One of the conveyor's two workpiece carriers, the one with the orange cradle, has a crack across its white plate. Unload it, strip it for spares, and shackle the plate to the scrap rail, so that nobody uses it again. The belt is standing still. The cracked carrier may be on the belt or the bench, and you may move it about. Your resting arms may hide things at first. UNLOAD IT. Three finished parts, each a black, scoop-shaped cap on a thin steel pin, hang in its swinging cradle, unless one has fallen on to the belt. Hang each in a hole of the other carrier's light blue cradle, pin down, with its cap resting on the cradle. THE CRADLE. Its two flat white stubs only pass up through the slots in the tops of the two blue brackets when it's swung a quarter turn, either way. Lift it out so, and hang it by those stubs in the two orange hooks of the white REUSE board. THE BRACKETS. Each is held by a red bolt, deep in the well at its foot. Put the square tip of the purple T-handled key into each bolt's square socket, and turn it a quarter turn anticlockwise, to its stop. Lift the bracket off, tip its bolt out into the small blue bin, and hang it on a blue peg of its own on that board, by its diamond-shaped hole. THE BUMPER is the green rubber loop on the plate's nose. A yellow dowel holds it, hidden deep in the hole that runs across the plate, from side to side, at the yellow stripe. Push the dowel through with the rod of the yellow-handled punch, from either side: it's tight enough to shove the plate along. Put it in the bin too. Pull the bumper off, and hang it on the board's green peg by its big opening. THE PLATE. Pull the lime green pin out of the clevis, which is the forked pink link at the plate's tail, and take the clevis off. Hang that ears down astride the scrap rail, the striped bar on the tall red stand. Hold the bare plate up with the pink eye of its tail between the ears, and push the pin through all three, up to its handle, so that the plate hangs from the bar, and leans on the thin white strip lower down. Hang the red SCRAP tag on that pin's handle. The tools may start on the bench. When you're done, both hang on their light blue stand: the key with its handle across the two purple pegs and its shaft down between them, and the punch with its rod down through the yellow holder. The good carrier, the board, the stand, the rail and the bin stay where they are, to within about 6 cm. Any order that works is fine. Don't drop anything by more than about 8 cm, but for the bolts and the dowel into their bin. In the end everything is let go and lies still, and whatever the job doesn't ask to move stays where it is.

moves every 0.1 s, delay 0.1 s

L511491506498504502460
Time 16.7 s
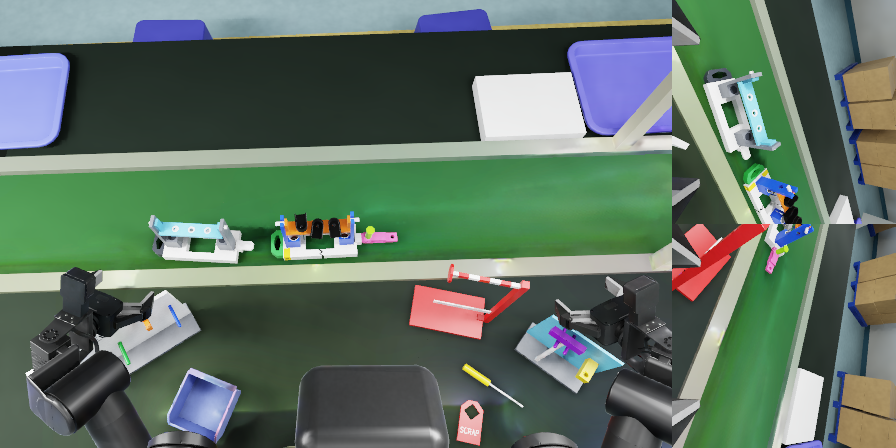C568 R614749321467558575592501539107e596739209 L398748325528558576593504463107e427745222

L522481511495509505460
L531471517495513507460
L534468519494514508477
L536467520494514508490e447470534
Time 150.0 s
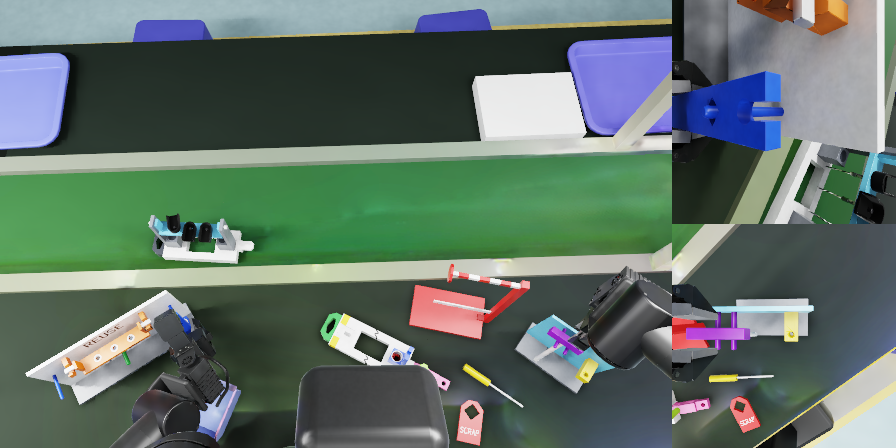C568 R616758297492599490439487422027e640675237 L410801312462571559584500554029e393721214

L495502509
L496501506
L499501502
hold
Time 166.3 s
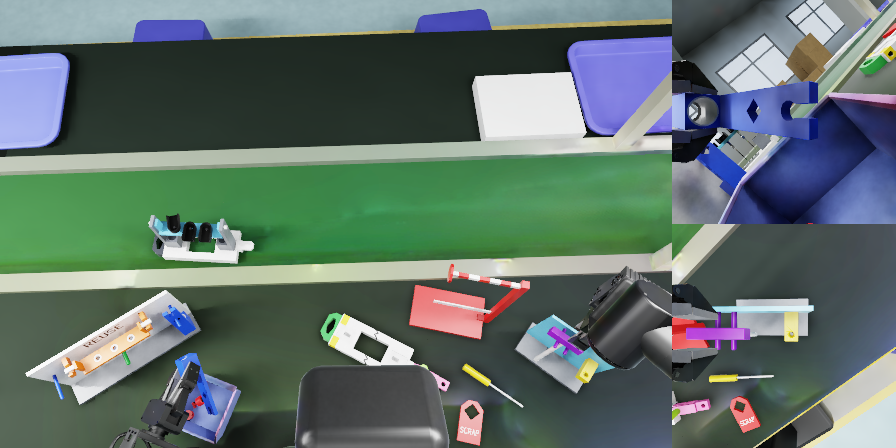C568 R616758297492599490439487422028e640675237 L421779287533514593436576511029e392701192

L502498500487496464490
L501498500487495464490
L501498500487495464490
L500498501487496464490
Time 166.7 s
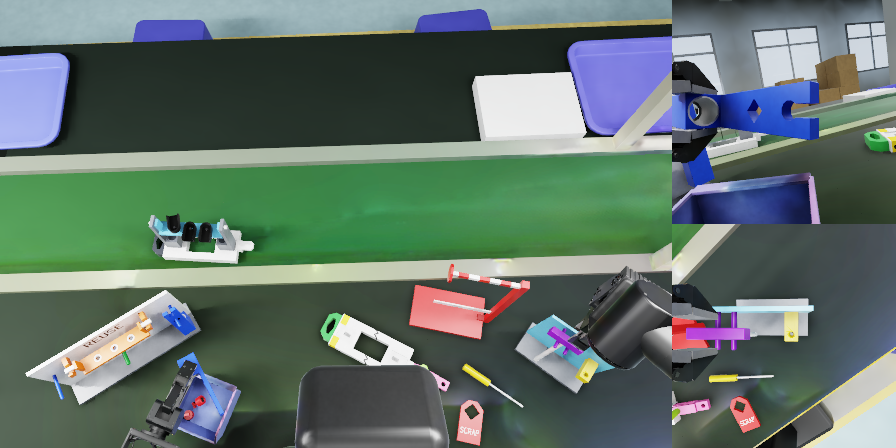C568 R616758297492599490439487422028e640675237 L422778287533514593487599490029e387696196

L499500501486496464490
L498501501486495465490
L499501501487495465490
L500502500486495464490
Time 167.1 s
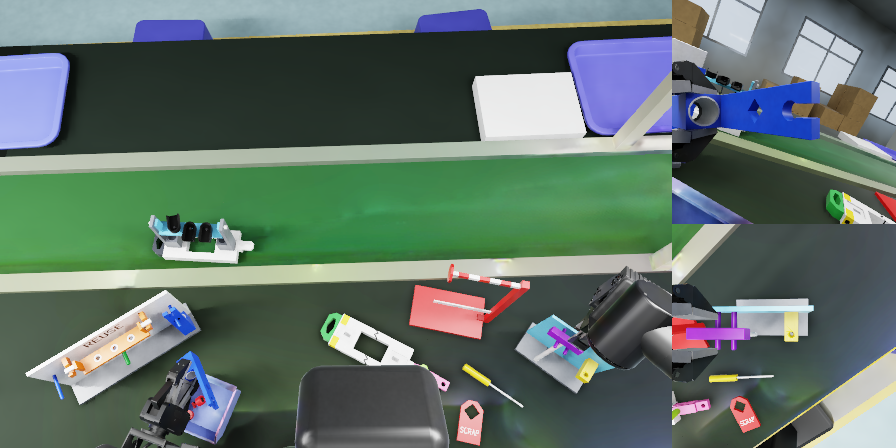C568 R616758297492599490439487422028e640675237 L422778287534514593543586472029e384696202

L499501501492497480490
L499501501499500497490
hold
hold
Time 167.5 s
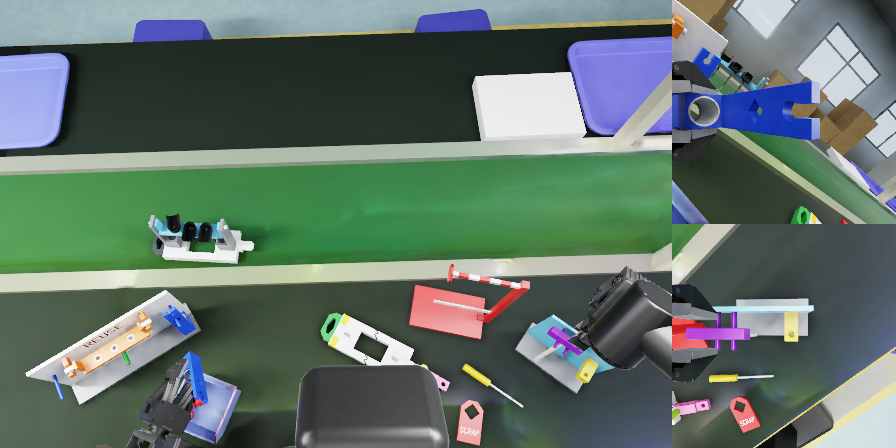C568 R616758297492599490439487422028e640675237 L422778287534514593563570466029e383698205

hold
L485503498499497497490
L470504496498494495490
L470505497498494497490
L471505496497494497490
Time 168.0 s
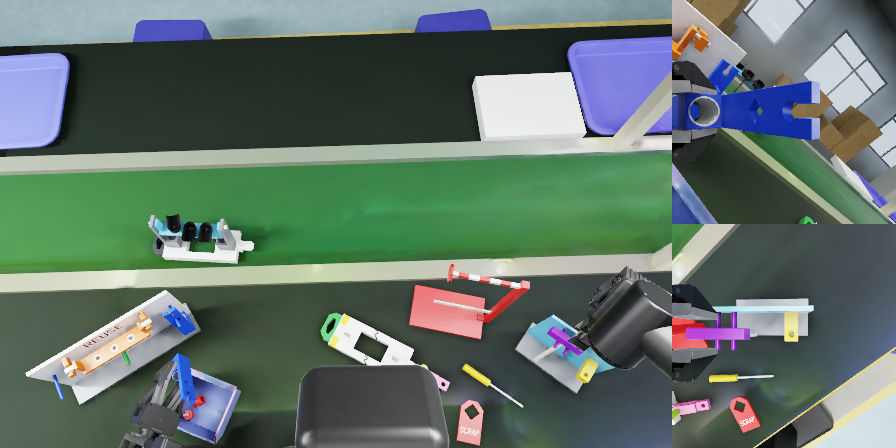C568 R616758297492599490439487422028e640675237 L415779286530514594568566469029e384698205

L467505496497492495490
L464507495497492495490
L476505496498495497490
L476506495497493495490
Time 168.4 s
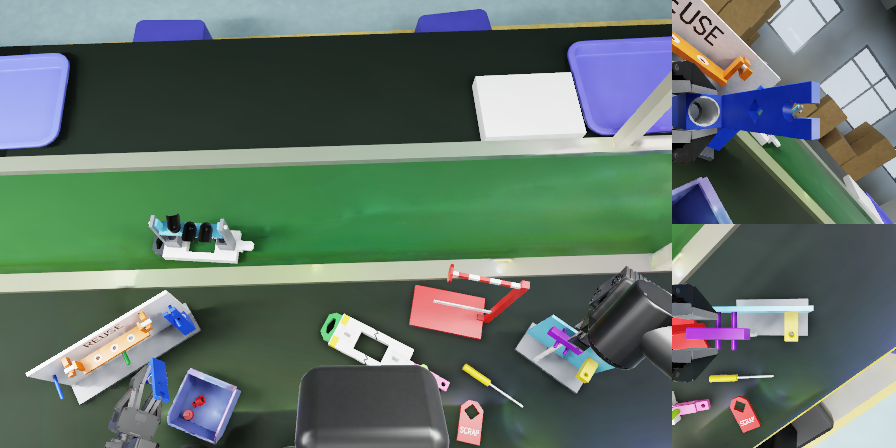C568 R616758297492599490439487422028e640675237 L402781284521516596575561473029e384699205

L470508493496489492490
L476509493497491495490
L479508493496490493490
L474509492495486490490
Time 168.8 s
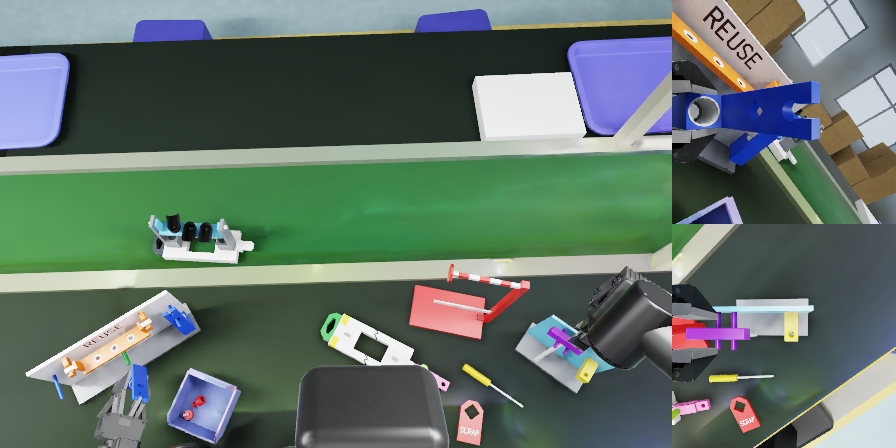C568 R616758297492599490439487422028e640675237 L390783282507519598585550484029e385701204

L475512489494485490490
L478512488494485489490
L481511488495486489490
L483511488494486489490
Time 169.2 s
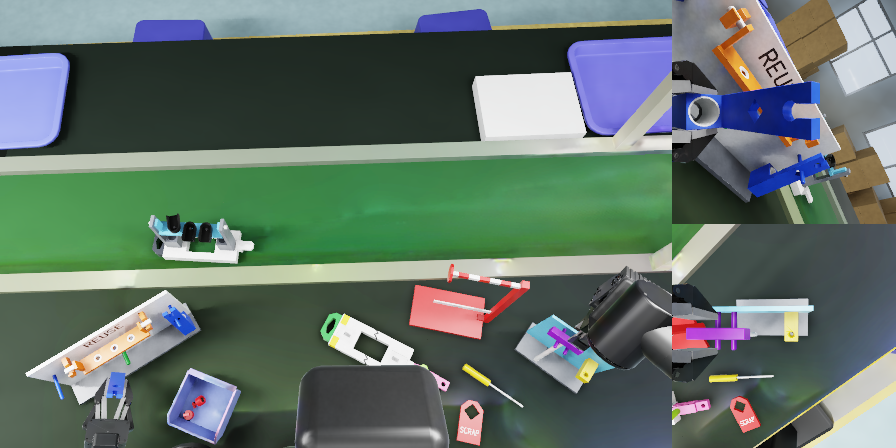C568 R616758297492599490439487422028e640675237 L380787279491526596593537499029e386702203

L484511488494486489490
L486511489494487489490
L486511489494486489490
L487511489494486490490
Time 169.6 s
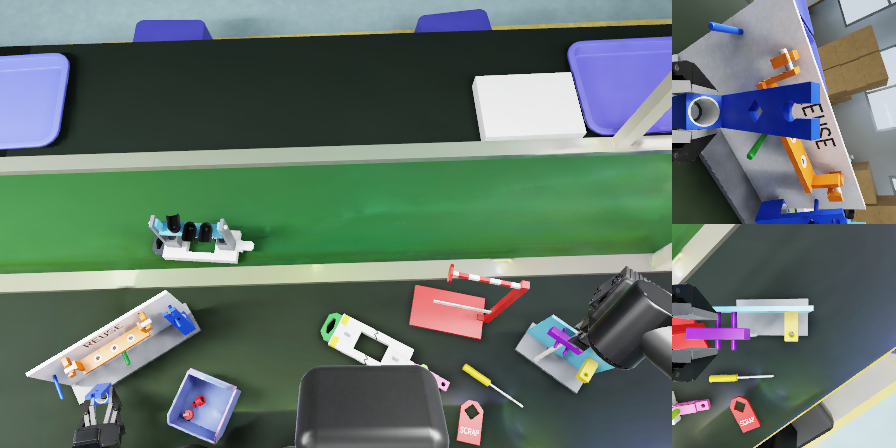C568 R616758297492599490439487422028e640675237 L370792274473537589596521520029e385699202

L487511489494486489490
L487511489495486489490
L494506493497493494490
L495504495497494495490
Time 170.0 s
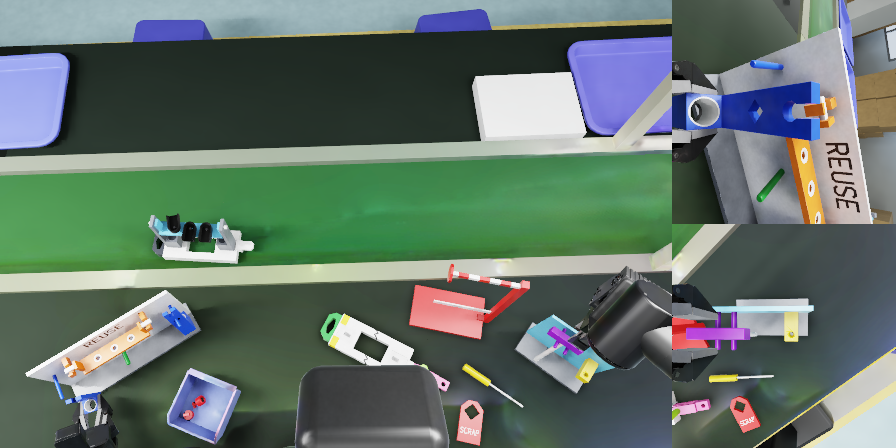C568 R616758297492599490439487422028e640675237 L365796270464547580593510536029e384696203

L490506495496491494490
L492505496497492494490
L496503497498496496490
L497503497499497496490
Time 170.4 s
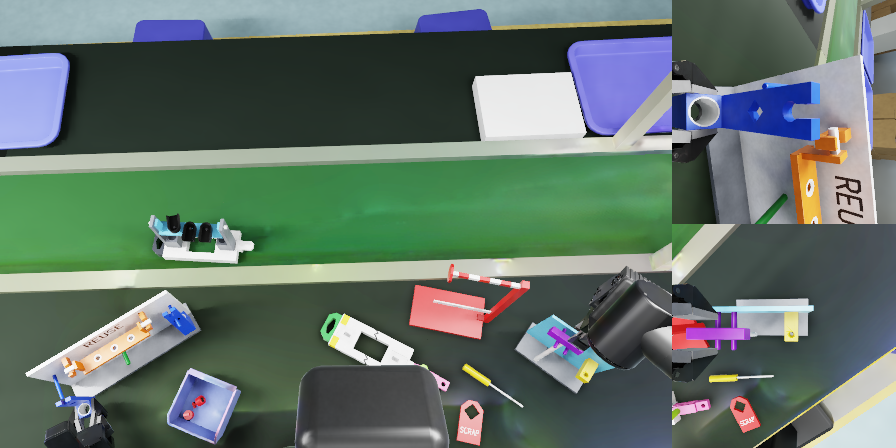C568 R616758297492599490439487422028e640675237 L362798268459553574589505546029e383695204

L496503497499496496490
L496502498498496497490
L497502498498496498490
L497502498499497498490
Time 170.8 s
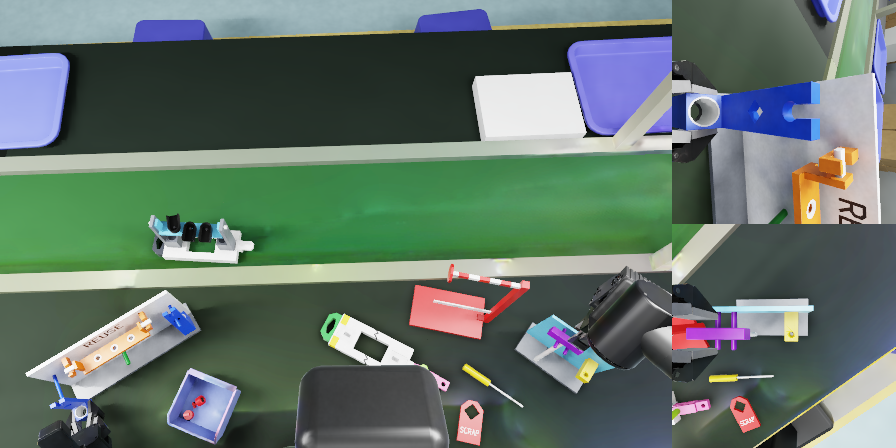C568 R616758297492599490439487422028e640675237 L360799267457557570586502551029e382693205

L497503498499497497490
L497502498499497497490
hold
hold
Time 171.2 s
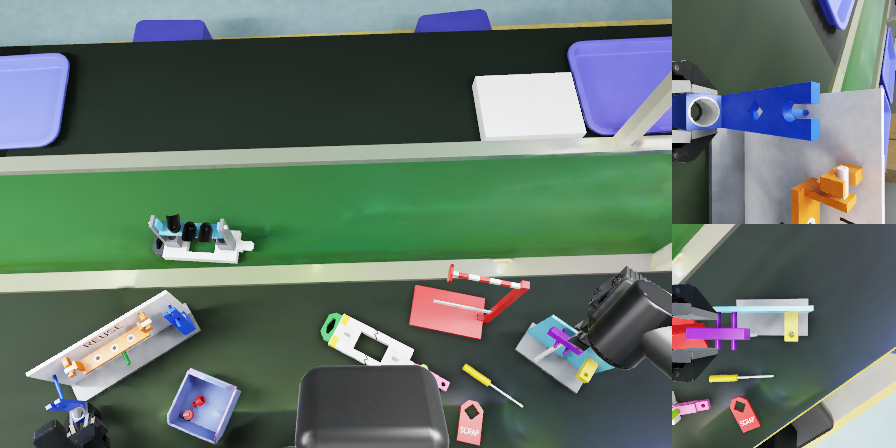C568 R616758297492599490439487422028e640675237 L358800266456559568584500555029e381692206

hold
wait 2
L499501502
L498502504499500500490
L497501505
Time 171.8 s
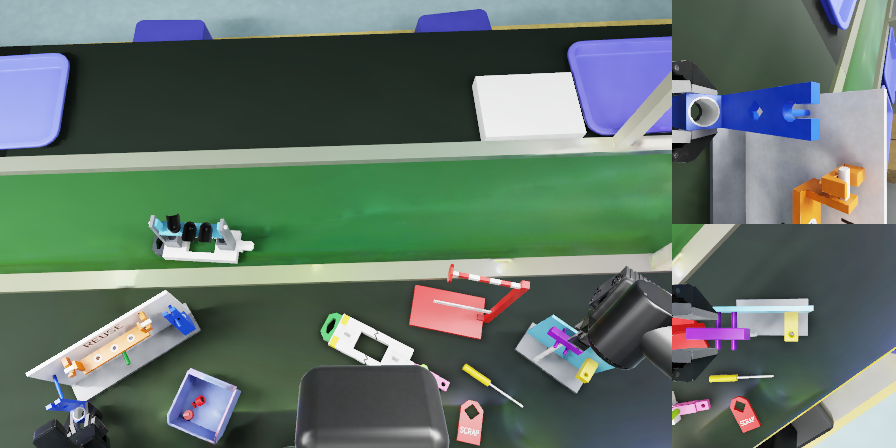C568 R616758297492599490439487422028e640675237 L359800266456560567584500555029e381692206

L496500506
L496501505
L496500505
L496500505501499500490
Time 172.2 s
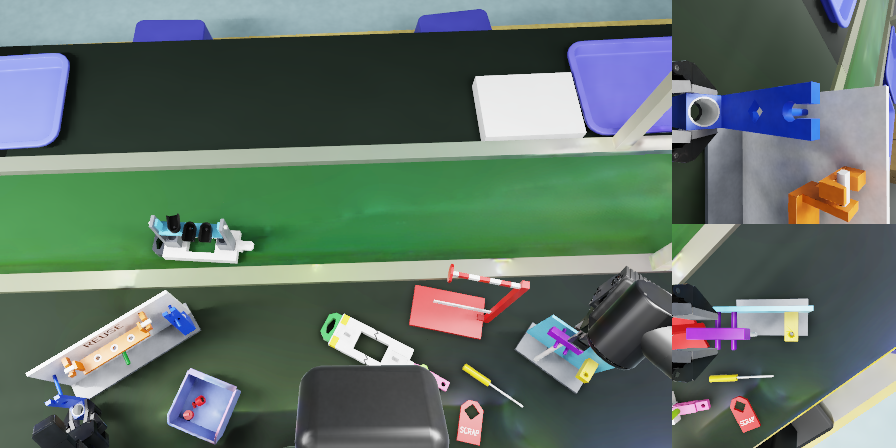C568 R616758297492599490439487422028e640675237 L357801268456560567584500555029e381693207

L496500506502499501490
L496500505
L497501504
L497501503
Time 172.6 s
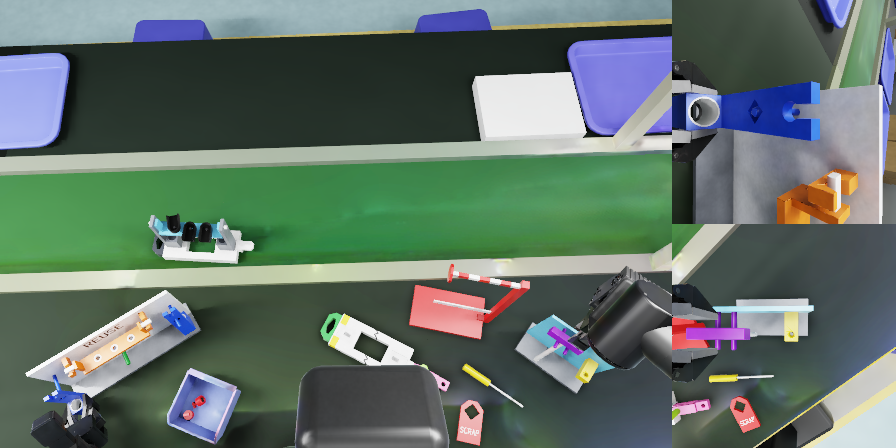C568 R616758297492599490439487422028e640675237 L356801270455558568583500555029e381694207

L496501503501500501490
L497501502
hold
hold
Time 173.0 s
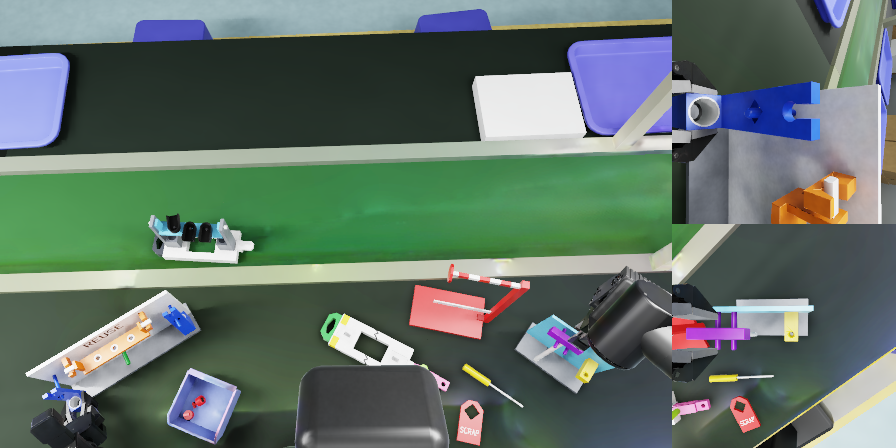C568 R616758297492599490439487422028e640675237 L355801272455557568583500555029e382695206

hold
hold
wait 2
L497501505502500501490
L493501511504500503490
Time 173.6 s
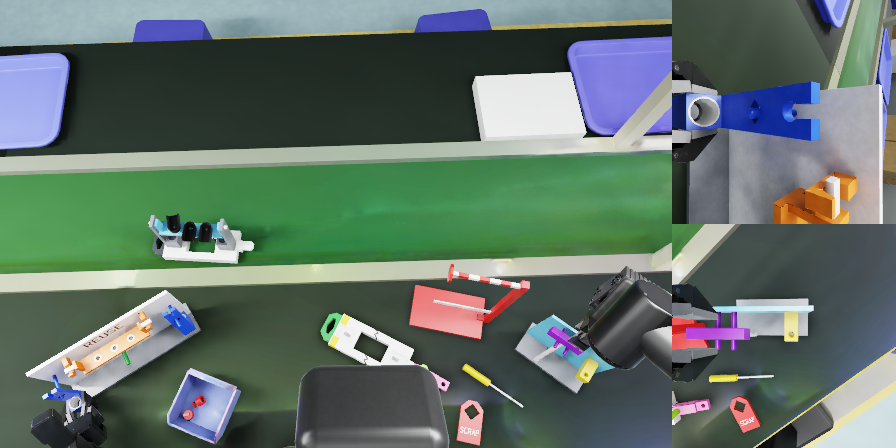C568 R616758297492599490439487422028e640675237 L355801272455557569584500555029e382696206

L492502513505500503490
L493502512505500502490
L495502508503499501490
L496502505502499501490
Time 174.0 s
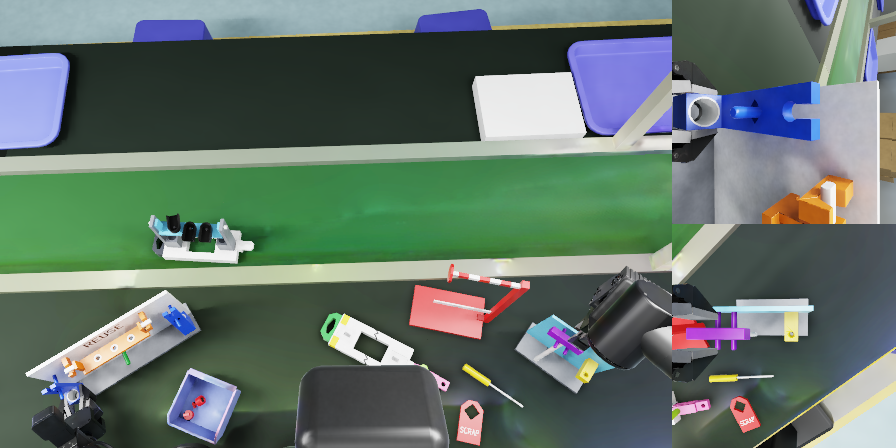C568 R616758297492599490439487422028e640675237 L352802276453551572584500554029e385701204

L497501502
hold
L499501499500500500516
L499501499500500500516
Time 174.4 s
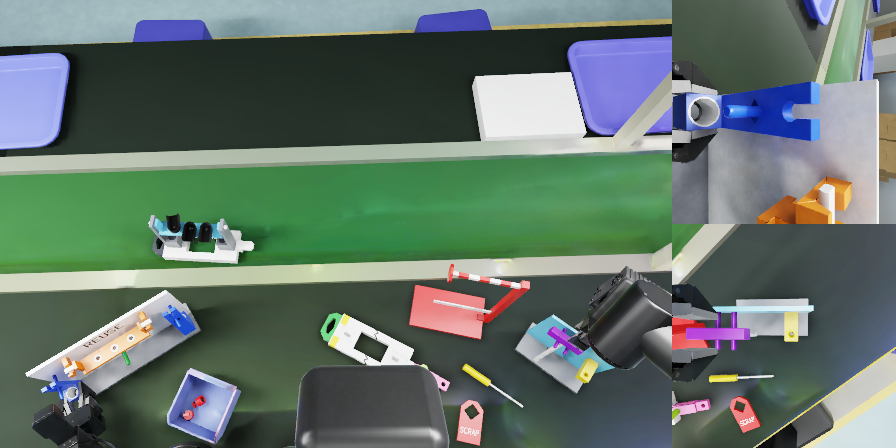C568 R616758297492599490439487422028e640675237 L352802277453550573584499554029e386703204

L499501499499499500514
L500500500500500500505
hold
hold
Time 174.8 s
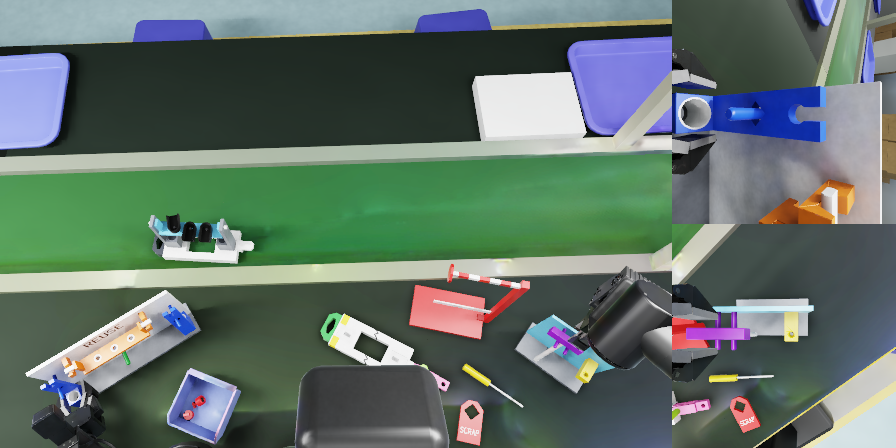C568 R616758297492599490439487422028e640675237 L351802277453550573584500555043e386703204

hold
L506494492
L511488483
L514486478
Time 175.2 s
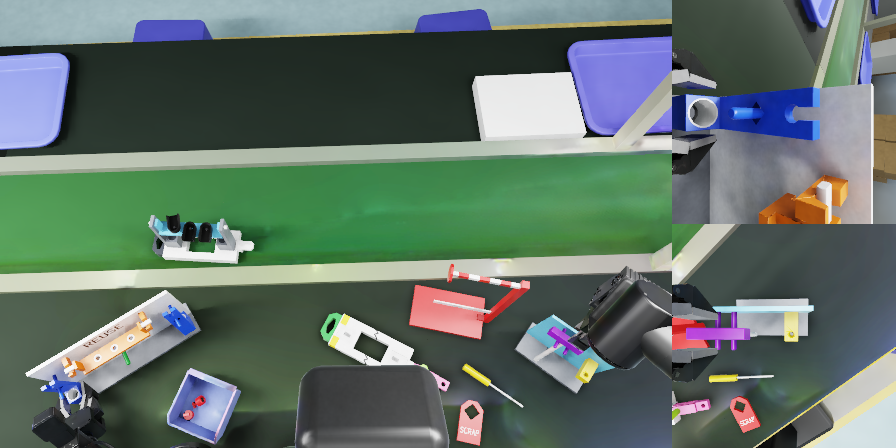C568 R616758297492599490439487422028e640675237 L353800275452549573584499555044e385701203

L513484478
L513483479
L513483479
L508491487
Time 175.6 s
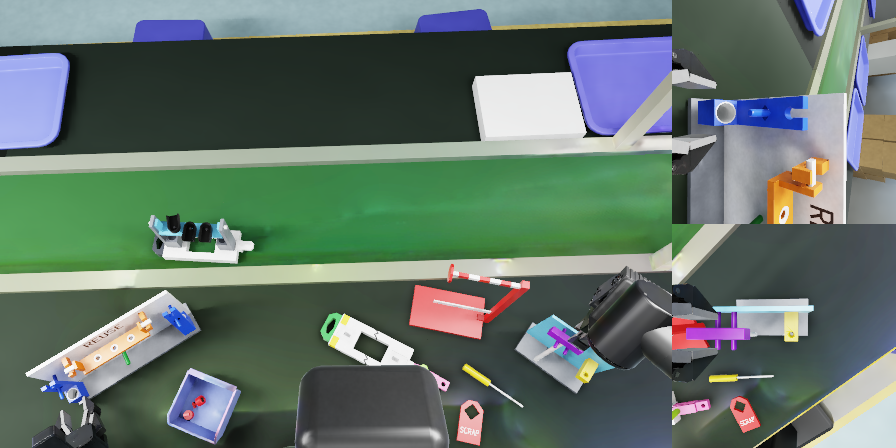C568 R616758297492599490439487422028e640675237 L359792266452549573584499555044e383694202

L502499494
hold
hold
hold
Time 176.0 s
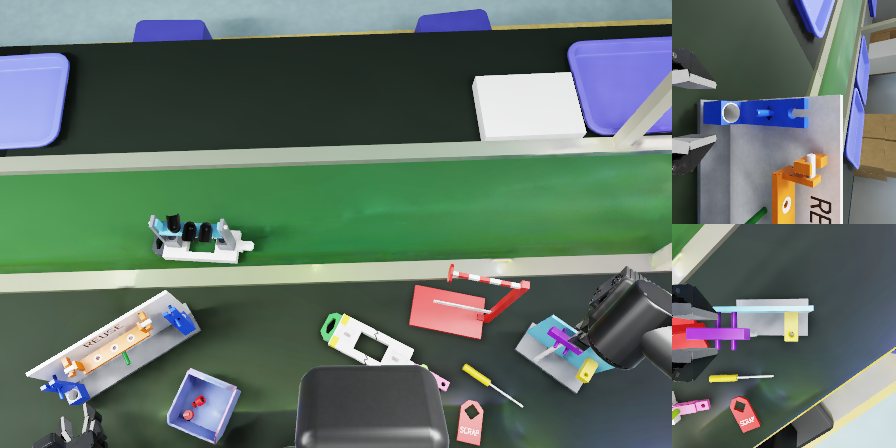C568 R616758297492599490439487422028e640675237 L360792264453550573584500555044e383692202

hold
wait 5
R488489497500500498509
R476478495501499497509
R467472498502497497506
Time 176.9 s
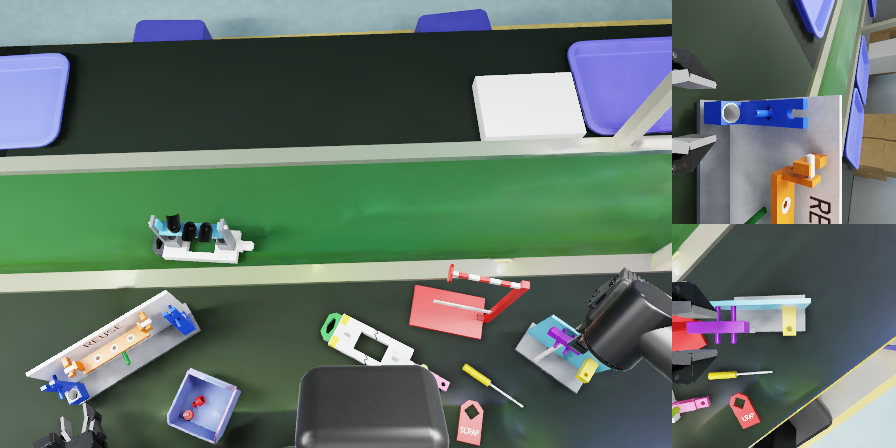C568 R612754295494599489438488422035e639674238 L360792264453550573584499555044e383692202

R468471497502497497500
R480483501502497498500
R495493503
R499499502
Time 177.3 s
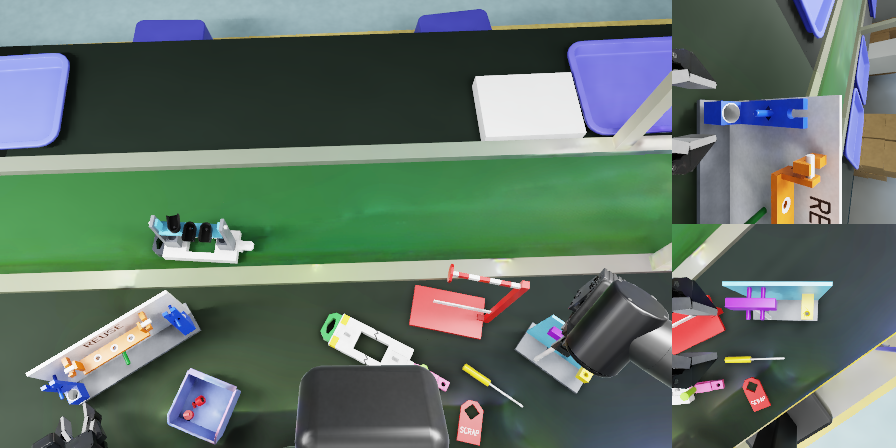C568 R604747294495599491441490420036e639674241 L360792264453550573584499555044e383692202

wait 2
R498502501500499500500e500501502
R494507501500498501500e499502505
R487514501499496502500e499504509
R481521501498494503500e497506515
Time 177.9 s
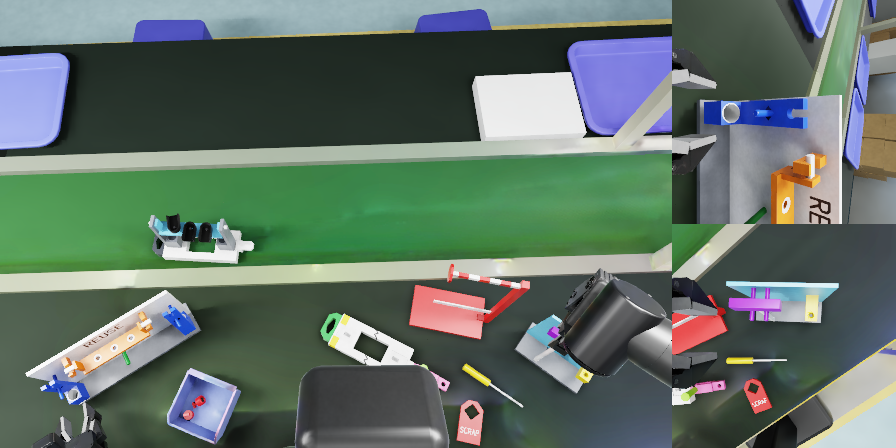C568 R602749295495600492443491419036e639675243 L360792264453550573584499555044e383692202

R474527500497493504500e496507519
R469531499497493505500e495507523
R465533499498492505500e493507525
R464534496498493505500e492506527
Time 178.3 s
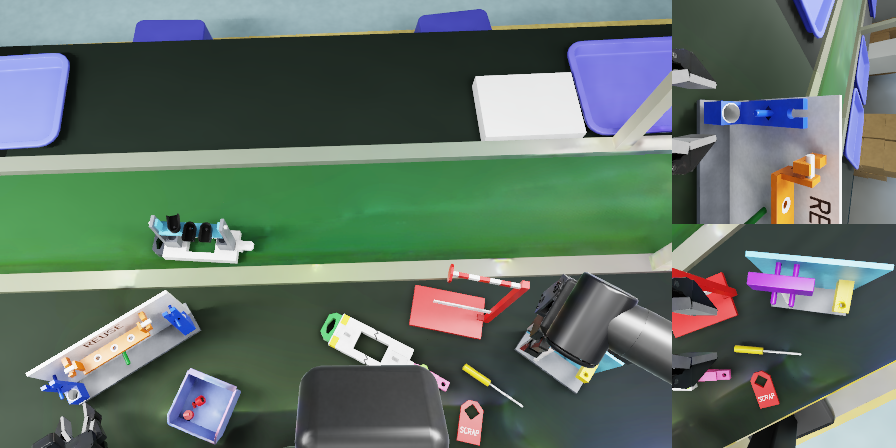C568 R591760295490599489452485413036e637678251 L360792264453550573584499555044e383692202

R462534493498494505500e490506529
R464534491498496504500e488505530
R467533488498498502500e486504531
R474531488e485503530
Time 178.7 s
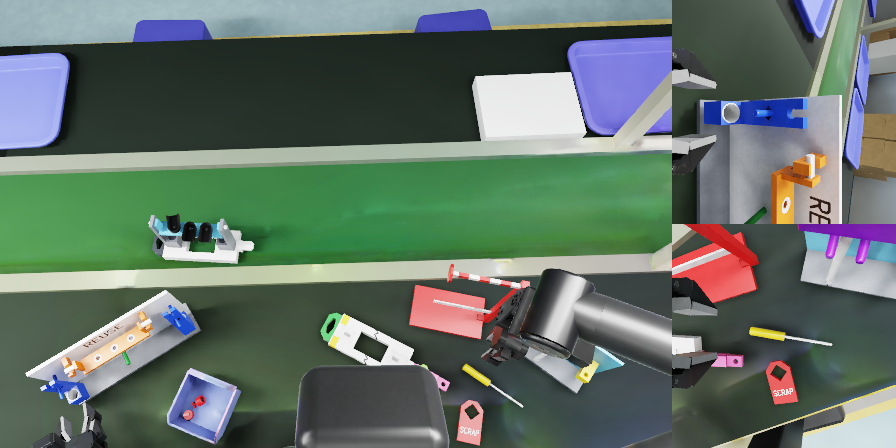C568 R575774292484598486459481411036e632680262 L360792264453550573584499555044e383692202

R480529488499501498500e484502529
R487528489500504495500e483500528
R495526490500505493500e483499526
R504523493501505492500e484498523
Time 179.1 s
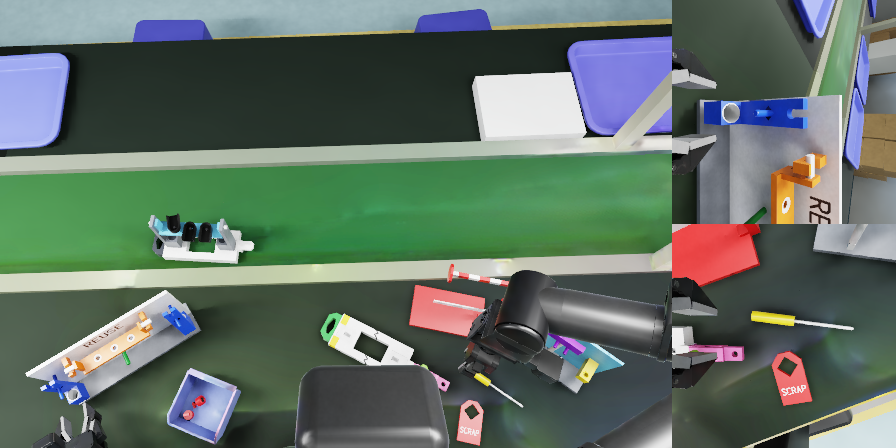C568 R567786288488598488455483412036e626680274 L360792264453550573584499555044e383692202

R510520495502505490500e485496520
R515516497502505489500e485496518
R516513499502505490500e487496515
R516510500502504491500e490497511
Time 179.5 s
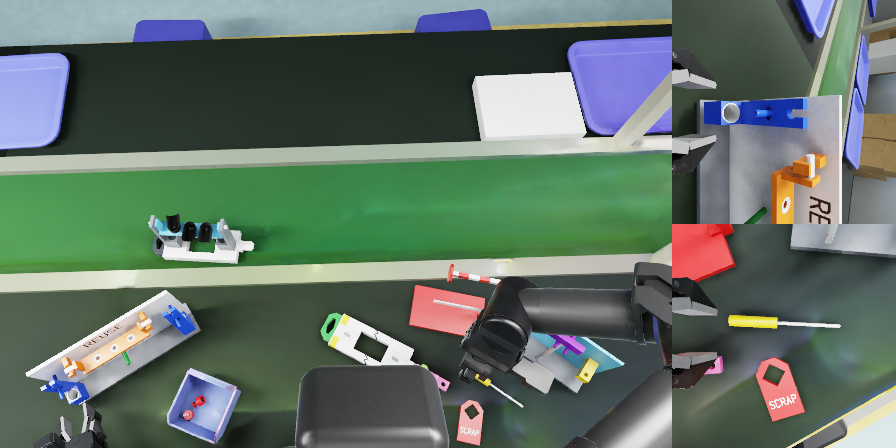C568 R570794287501600492447493416036e619679282 L360792264453550573584499555044e383692202

R514507500502503493500e492498508
R509504500501502496500e496498505
R504502500e498500502
hold
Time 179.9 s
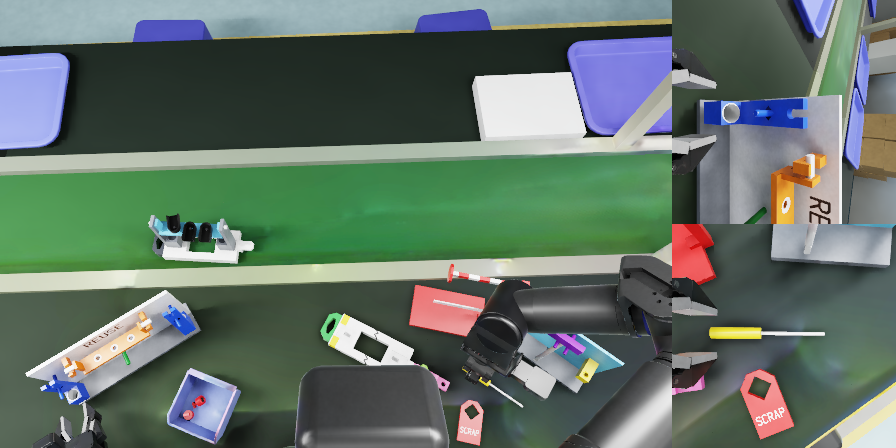C568 R575796287509599494443500418036e617678285 L360792264453550573584499555044e383692202

hold
hold
hold
L515496500498503501540
L530492499497505502540
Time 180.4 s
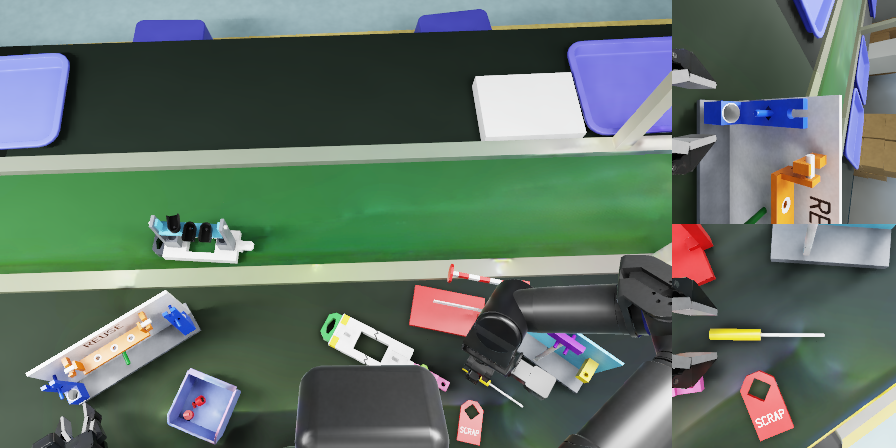C568 R575796287509599494443500418036e617678285 L361791264453550573584501553056e383691202

L529493498498505501540
L528494496498505501524
L532492497497507502512
L535492497497507502500
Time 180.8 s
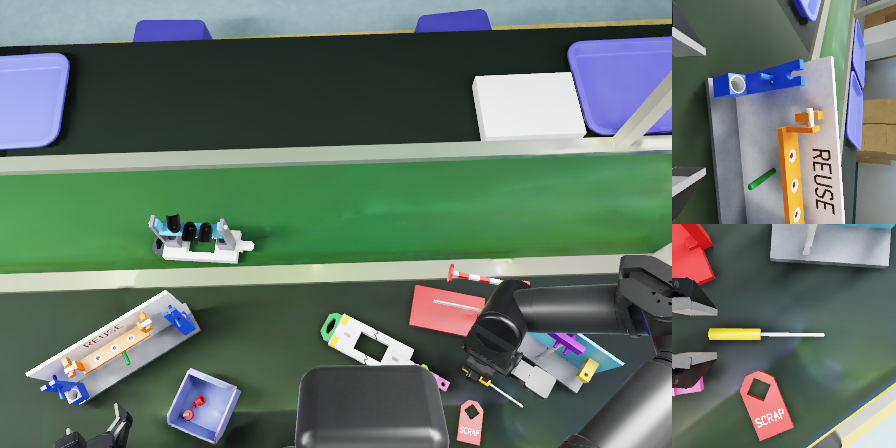C568 R575796287509599494443500418036e617678285 L372788264457551575588505547096e381689204

L523495497498504501500
L523494497498504501500
L531492498497507502500
L536491498497507501500
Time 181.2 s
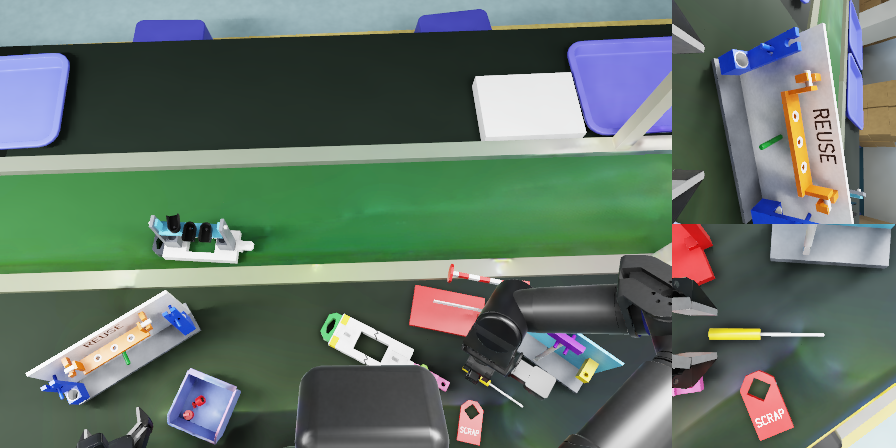C568 R575796287509599494443500418036e617678285 L384785263462552576591509539098e380687205

L523494498498504501500
L523494498498504501500
L531492498497506502500
L536491498497507502500
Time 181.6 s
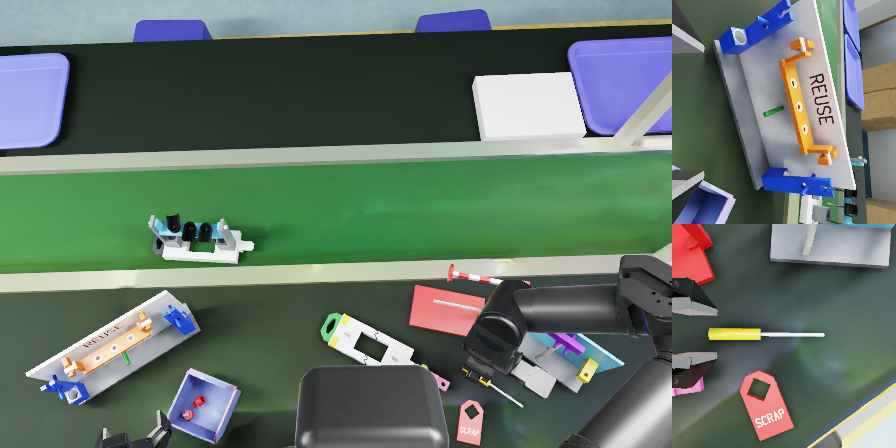C568 R575796287509599494443500418036e617678285 L397782262467554577594514531098e379685208

L524494499498505501500
L524494499498505501500
L531493500497508502500
L536492500497509502500
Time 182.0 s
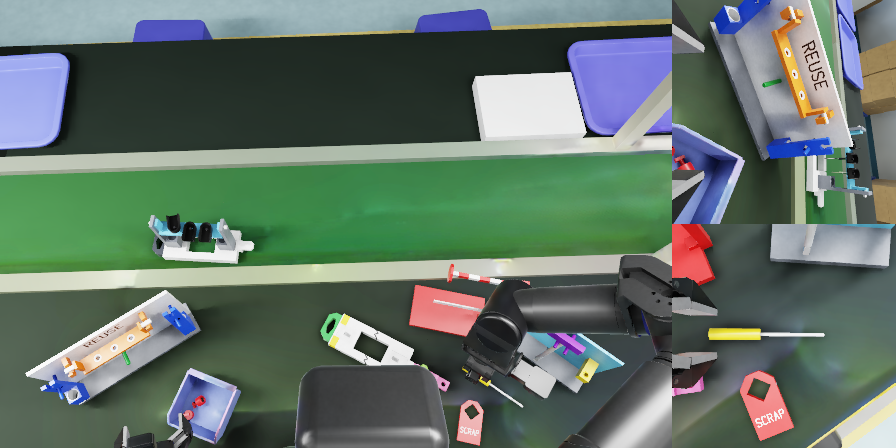C568 R575796287509599494443500418036e617678285 L409779262473556578596518521098e378684211

L524494500498505501500
L524496502497506502500
L532498504496511504500
L533496506496511503500e499501504
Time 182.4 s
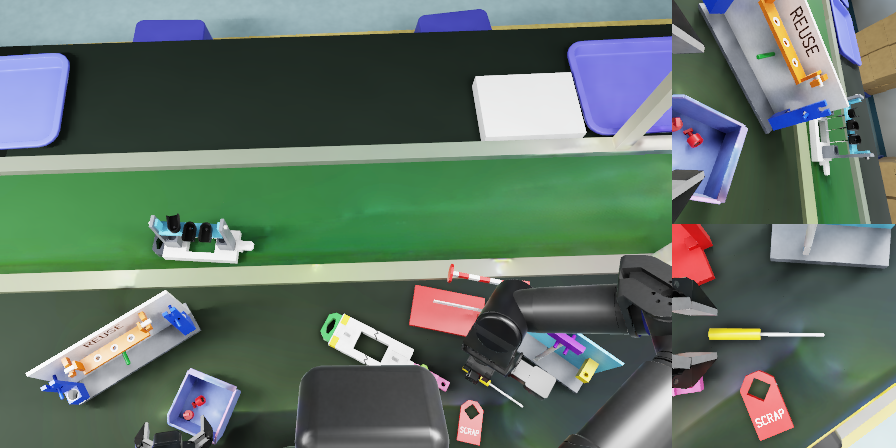C568 R575796287509599494443500418036e617678285 L419778263478559578597522510098e377684214

L532498508496512504500
L534500510495514504500
L523499509497509502500
L522499510497510503500
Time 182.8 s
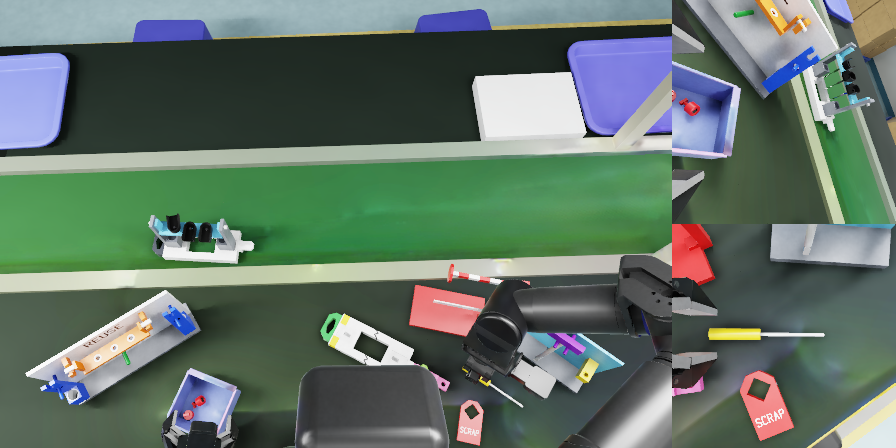C568 R575796287509599494443500418036e617678285 L431778266489563577596528491098e377685217

L528504510494515505500
L526501514496513504500
L518500513498509503500
L514501510498507502500
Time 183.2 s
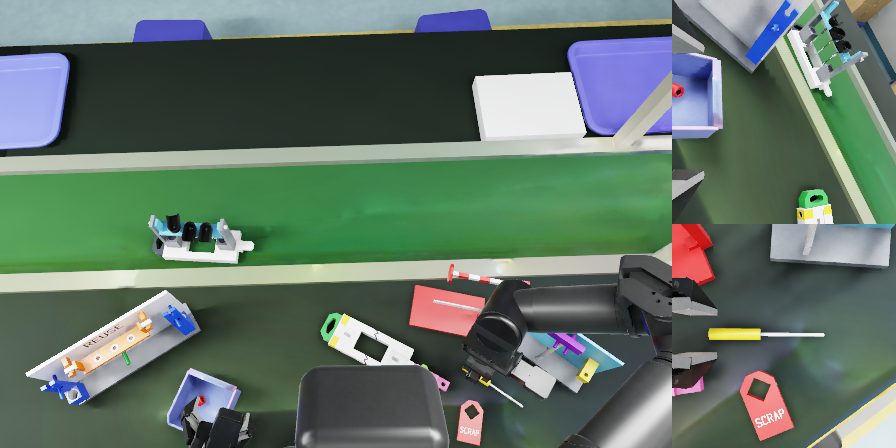C568 R575796287509599494443500418036e617678285 L441780269498569573590533472098e376686220

L514501510498507502500
L514502510498508502500
L514501510498508502500
L513501510498507503500
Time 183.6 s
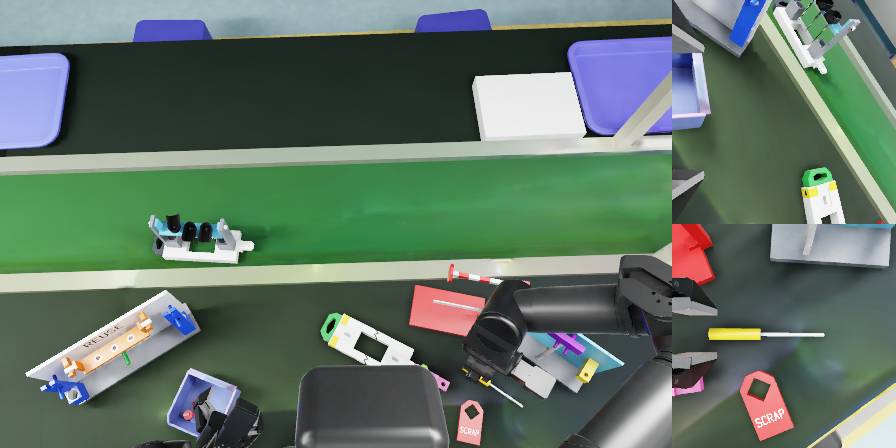C568 R575796287509599494443500418036e617678285 L447782272505573569584535458098e377690218

L514501511498507502500
L514501512498507502500
L513501512499508502500
L515501512499508502500
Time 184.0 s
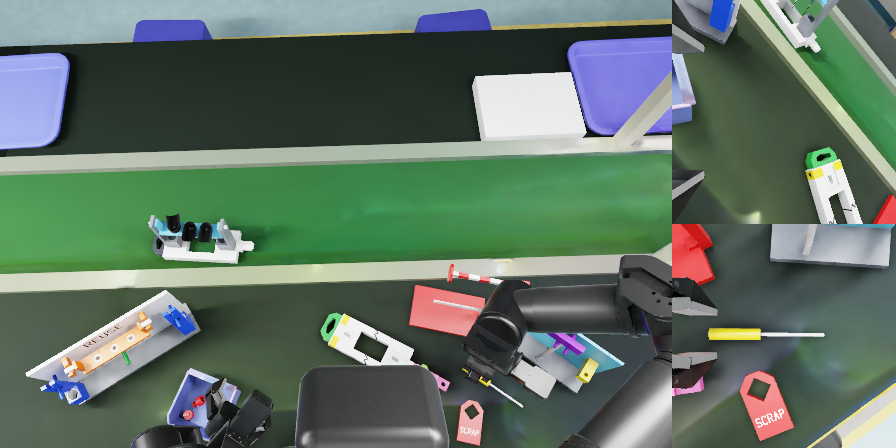C568 R575796287509599494443500418036e617678285 L452783275510576564576536446098e379696217

L514502511498508503500
L515500512498507502500
L515500513499507502500
L515500513499508502500
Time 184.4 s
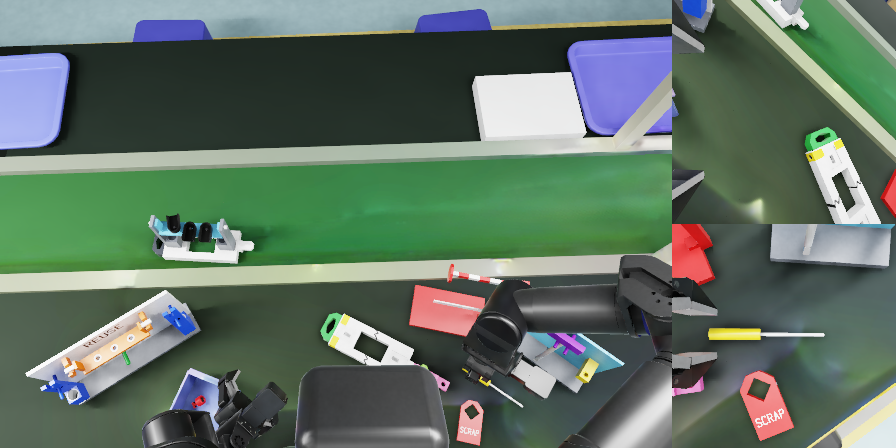C568 R575796287509599494443500418036e617678285 L456785277513580559569536437098e382703217

L515501512498508502500
L515500512499508502500
L516500512499508502500
L515501512498508502500
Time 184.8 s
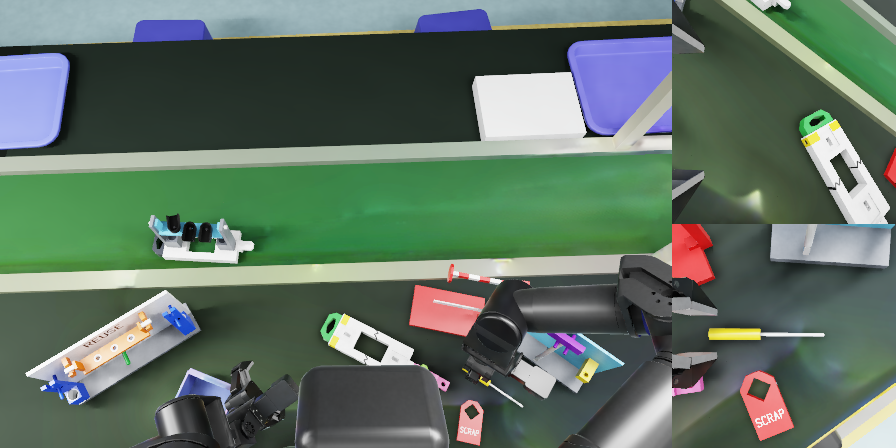C568 R575796287509599494443500418036e617678285 L461787280516583554559536427098e385711220

L516501513498508502500
L515501513499508502500
L515501512499508502500
L514502511498508503500
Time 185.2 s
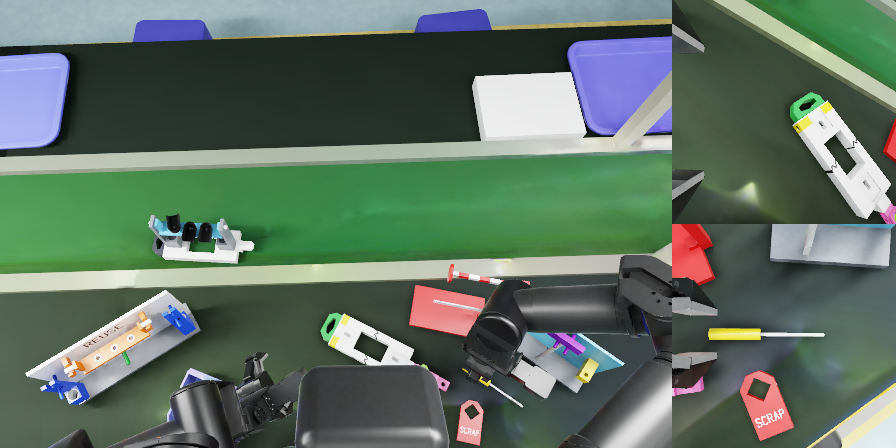C568 R575796287509599494443500418036e617678285 L467789284519586547547534418098e389719229

L515502512498508503500e509510532
L515501513498509502500e508507534
L513501515499509503500
L514502513499508503500
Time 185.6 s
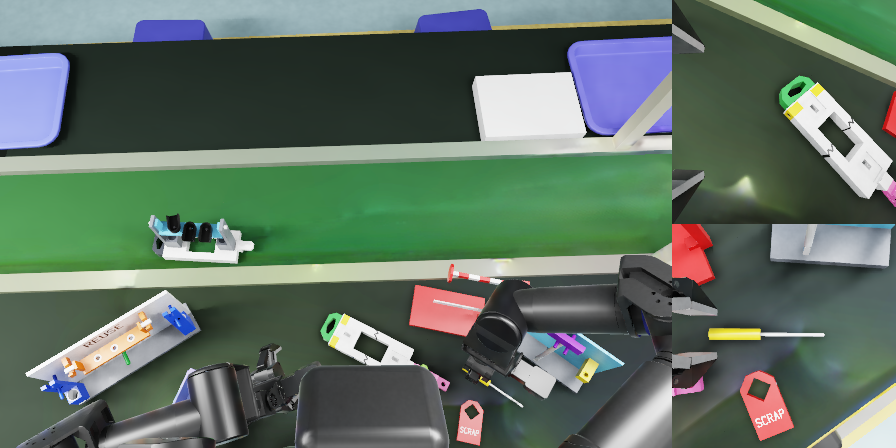C568 R575796287509599494443500418036e617678285 L472791287521590539535531412098e393722240

L515502511498509502500
L514502512498509503500
L513502513499508503500
L515501512499508502500
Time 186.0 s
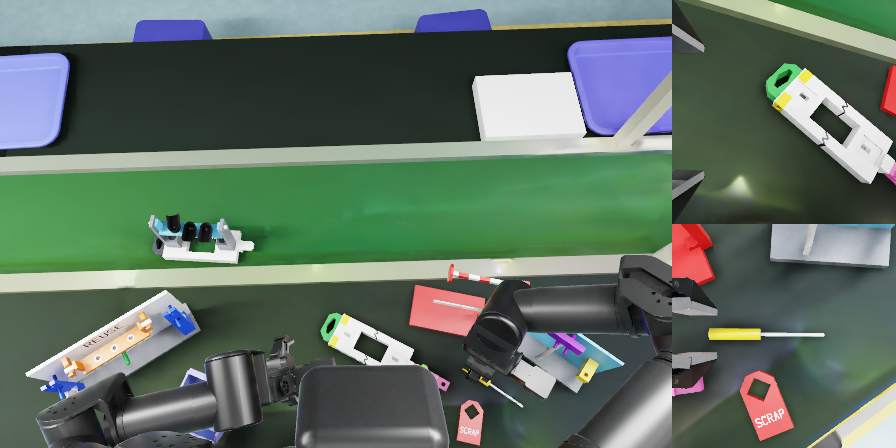C568 R575796287509599494443500418036e617678285 L477792290522592533524528407098e396724250

L513502511498509503500e511493536
L513502511498509503500e513491538
L513501515499509503500
L514502513499509503500
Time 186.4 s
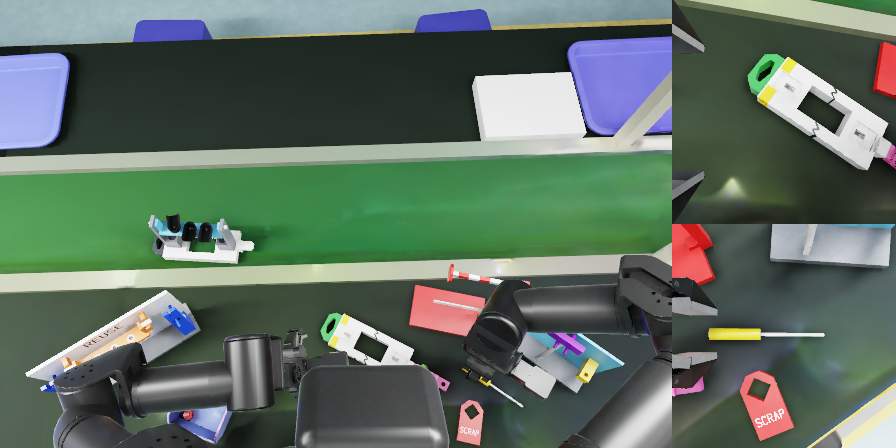C568 R575796287509599494443500418036e617678285 L482794292521594526511524404098e401722263

L514502512499509503500
L519504514497512505500
L524506518495516506500
L527505522496517506500
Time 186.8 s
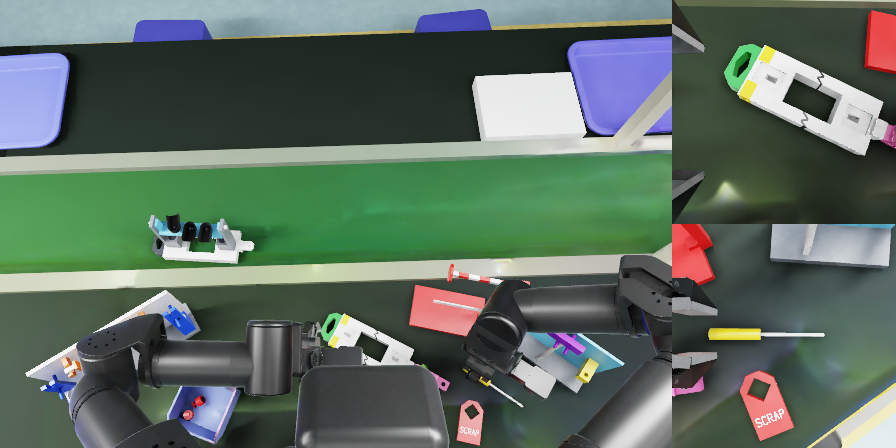C568 R575796287509599494443500418036e617678285 L488797295519597515495517402098e408718276

L524505523497517506500
L515502515499510503500e523478528
L511502514500508504500e521480522
L513504512497510504500
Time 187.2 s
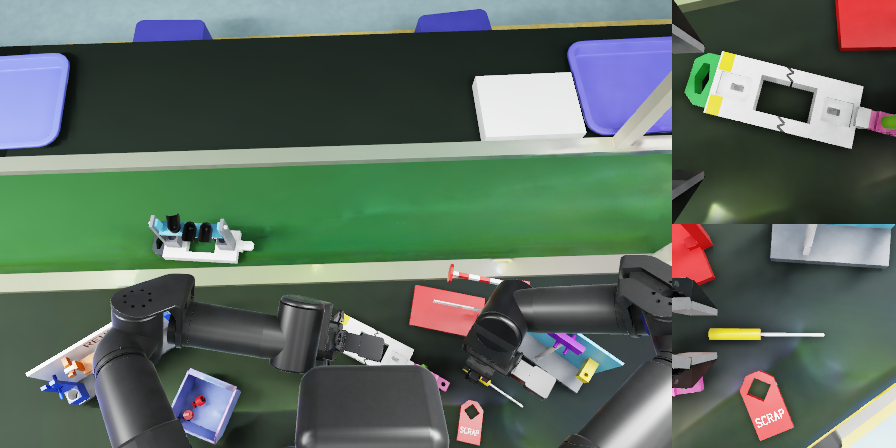C568 R575796287509599494443500418036e617678285 L497799301515599506475510404098e420709291

L515503513498511503500
L508502510500507503500
L507502507500505502500
L508502505499505502500
